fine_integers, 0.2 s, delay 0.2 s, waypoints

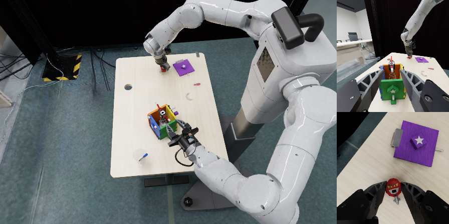R 381 -463 24, -21 -14 -97, -56 83 0, 37. L 374 26 199, 43 -88 -21, -90 -43 -4, 39. Camera 428 470 1071, -4 -50 -86, -100 9 0
38116,-46333,2412,8427,-27665,1113,3691,37401,2560,19916,17123,-11197,14136,3926

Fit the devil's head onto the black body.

37512,-43879,6032,6437,-28295,546,0,35744,2770,20430,16621,-14290,14887,4154
